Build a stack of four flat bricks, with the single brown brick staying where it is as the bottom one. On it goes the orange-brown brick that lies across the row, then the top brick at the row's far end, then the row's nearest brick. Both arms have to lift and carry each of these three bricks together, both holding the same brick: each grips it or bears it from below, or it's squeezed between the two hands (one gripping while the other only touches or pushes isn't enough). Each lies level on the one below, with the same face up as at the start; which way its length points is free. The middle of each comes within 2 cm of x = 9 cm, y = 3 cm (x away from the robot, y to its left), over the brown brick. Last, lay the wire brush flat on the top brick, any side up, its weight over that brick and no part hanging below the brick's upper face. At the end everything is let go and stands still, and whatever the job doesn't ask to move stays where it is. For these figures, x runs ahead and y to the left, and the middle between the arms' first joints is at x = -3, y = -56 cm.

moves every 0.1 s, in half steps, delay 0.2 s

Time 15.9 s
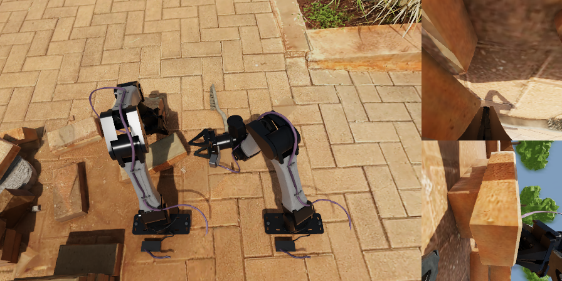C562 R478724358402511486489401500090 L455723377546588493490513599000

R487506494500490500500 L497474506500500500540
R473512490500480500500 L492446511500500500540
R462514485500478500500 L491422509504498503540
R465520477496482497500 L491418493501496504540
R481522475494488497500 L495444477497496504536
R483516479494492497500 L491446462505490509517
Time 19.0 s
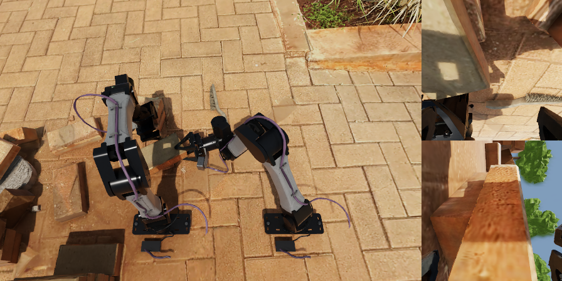C562 R465725354403511476489401499071 L451701369530594518477489597081

R502476502472500500460 L486478470527484520500
R499468506462500487460 L485488478527482520500
R498462512450502479460 L483498479525482520500
R496456516441502474460 L480502483525480520500
R496454518439502471490 L482502483527482522500
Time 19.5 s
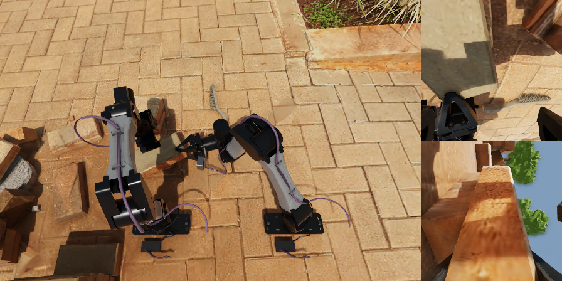C562 R464723355403506475493401507050 L449699358516592536469471590081

R493456519439502471490 L482506485529482522500
R493458521439502471490 L482508487529482522500
R493460523441502472490 L477510489529482522500
R490460525443504472490 L477508491531482523500
R492464525447504472490 L477506493529482522500
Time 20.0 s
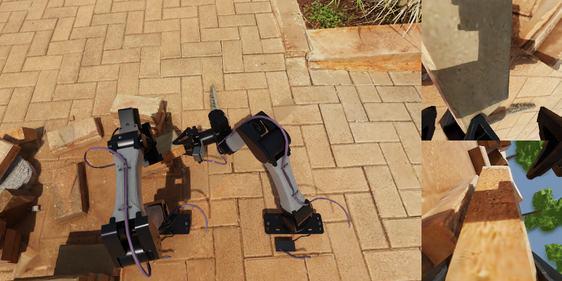C562 R462718357405511472480407532050 L447701351501587549465454582081

R493468523453504475490 L480502495527484520500
R493472519459504478490 L482498501524486517500
R496478514470504484490 L485494508516490512500
R498480512476504486490 L487496508515490510500
R498480512478504487490 L489496507515492510500
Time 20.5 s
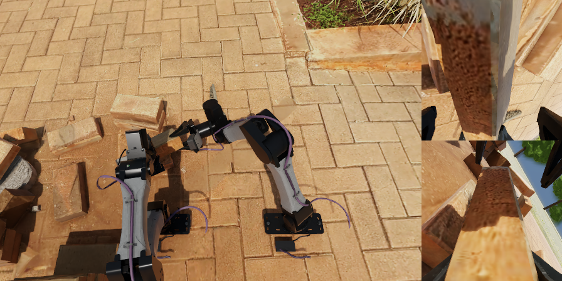C562 R460714360406516468469421553050 L444704347487578561464439570081

R498480514476506484490 L490498501517492510500
R498480514476506484490 L488496500517492510500
R498480514478506485490 L490496503515492510500
R499482510481504489490 L491494507511494508500
R501484508487504492490 L494490511507496505500
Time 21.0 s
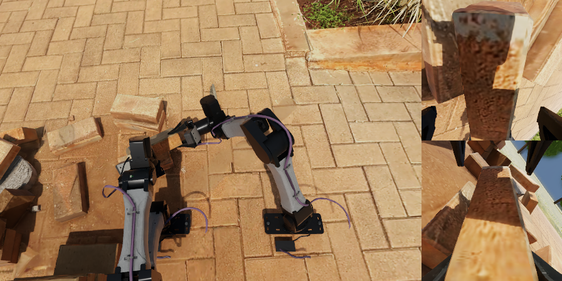C562 R459713362407518467465428560050 L443706344481573566464433565081

R501486506491504495490 L494488513507498505500
R501486504491504495490 L496488514506500503500
R501488504493504495490 L498490514506500503500
R501488504493504495490 L500490512506500503500
R501488504492504497490 L501490510
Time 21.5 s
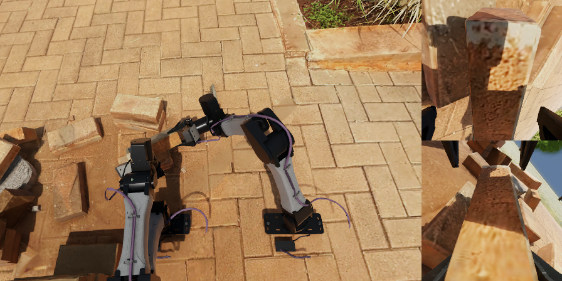C562 R459713362407519467464430562050 L443705344479572566464431563081

R503488505494504497490 L499494508
R504488503 L497496504
R502490500 L500498502
R502490498
R502492498
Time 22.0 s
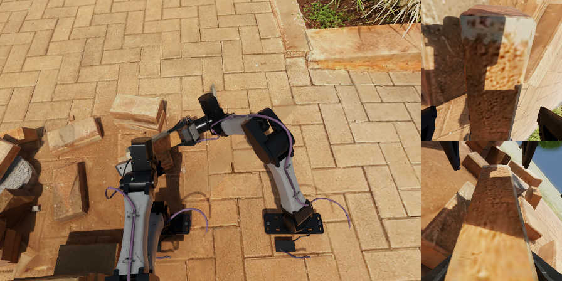C562 R459712363407520468463433565050 L442704346478571567465430562081

R502492498
R501492496
R501494496
R501494496
R501494496
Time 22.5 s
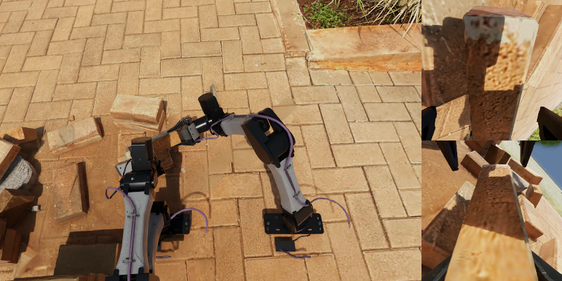C562 R459712363407521469463434566050 L442704346478571567465430562081

R500494498
R501494496
R500494498 L494504513496506497500
R500494498 L488510525494512497500
R500494498 L487520537494512497500
R500494498 L496520542500514498500
R500494498 L505512535506514499500
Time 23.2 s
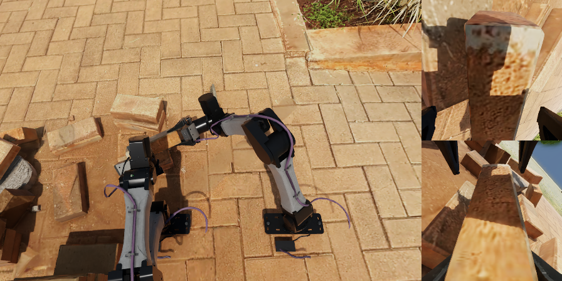C562 R459712363407521469463434566050 L439708348479574563464434566081

R500494498 L506514531508512499500
R500494498 L503520523504510499500
R500494498 L501524520502506500500
R500494498 L500520514
R500494498 L502516512
